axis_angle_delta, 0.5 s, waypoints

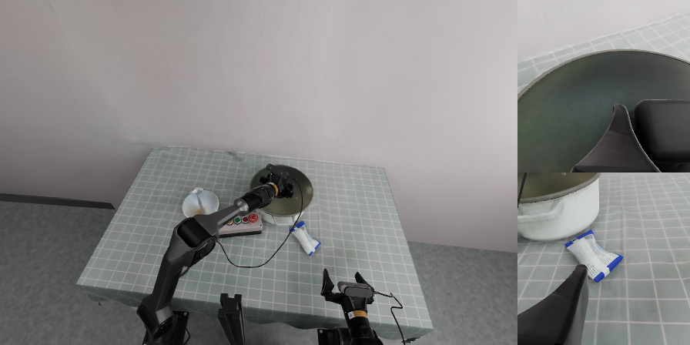R 165 -262 139, 95 11 -29, 6 -99 -16, 100. L 502 -70 160, 76 -42 -49, -48 -88 -1, 57. Camera -123 -6 928, 65 4 -76, 10 -99 3

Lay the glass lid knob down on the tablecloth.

left position: 0.2 0.1 0.2; rotation: -0.61 -0.47 -0.63 0.7; gripper: 2.0
